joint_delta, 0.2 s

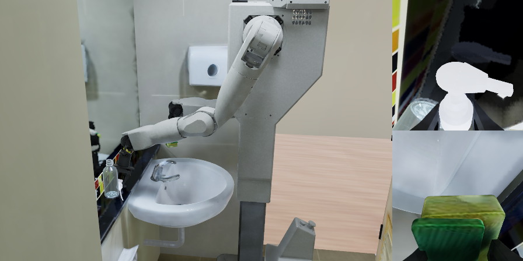R joints 6 -10 4 97 94 21 80, 464 -278 104, 17 -15 -97, 87 48 8, 47. L joints 26 -9 -13 -41 -92 46 58, 636 102 21, 14 35 -93, -88 -38 -28, 29. Torso joints -30. Base. Camera 34 1716 911, 13 -93 -34, -99 -14 0

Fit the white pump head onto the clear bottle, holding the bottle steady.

R500500500500500500500496 L501500500501500501501485 B500500500
